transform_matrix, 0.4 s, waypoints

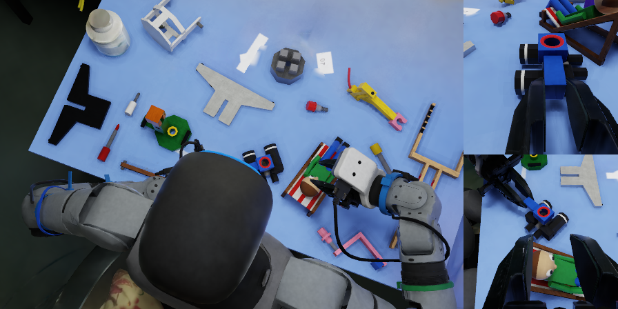R 190 -112 145, 8 81 -58, 99 -10 -1, 30. L 165 19 36, 60 -75 -28, -78 -63 0, 15. Camera -14 -32 1008, 20 8 -98, 36 -93 0
right matrix: 0.070 0.995 0.077 0.190 0.576 -0.104 0.811 -0.112 0.815 -0.013 -0.580 0.145; gripper: 0.030
left matrix: 0.176 -0.777 0.604 0.165 -0.213 -0.629 -0.748 0.019 0.961 0.003 -0.276 0.036; gripper: 0.015

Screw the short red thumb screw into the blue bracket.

right matrix: 0.070 0.995 0.077 0.189 0.576 -0.103 0.811 -0.112 0.815 -0.013 -0.580 0.145; gripper: 0.031
left matrix: 0.174 -0.777 0.605 0.165 -0.212 -0.630 -0.747 0.018 0.962 0.002 -0.274 0.030; gripper: 0.000
